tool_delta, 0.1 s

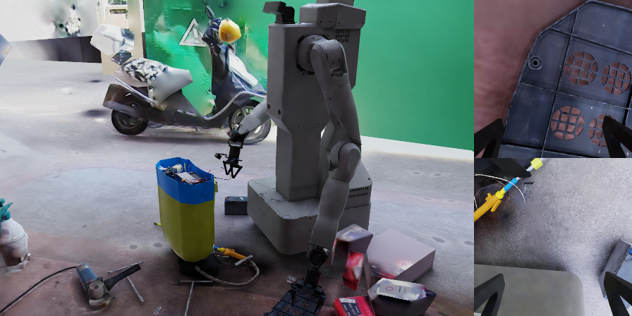R -35 855 2083, -18 95 -26, -34 19 92, 89. L 267 1136 1363, -28 90 -35, -92 -15 35, 88. Camera 1176, 0 34 94, 100 0 0

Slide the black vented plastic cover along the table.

R500500500 L511496503498501498501
